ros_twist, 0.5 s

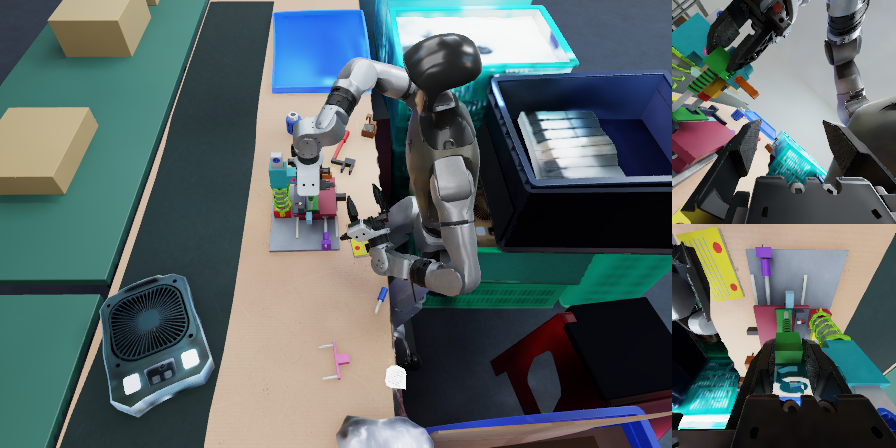R 285 0 159, 2 -13 -99, 100 -1 2, 28. L 163 29 152, 28 -84 46, -75 10 65, 69. Camera 260 737 948, -3 -61 -79, -100 5 0

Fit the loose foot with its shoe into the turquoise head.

right_twist: {linear: {x: 0.011, y: 0.000, z: 0.000}, angular: {x: 0.00, y: 0.00, z: 0.00}}
right_gripper: {position: 0.000}
left_twist: {linear: {x: 0.000, y: 0.000, z: 0.000}, angular: {x: 0.00, y: 0.00, z: 0.00}}
left_gripper: {position: 0.070}
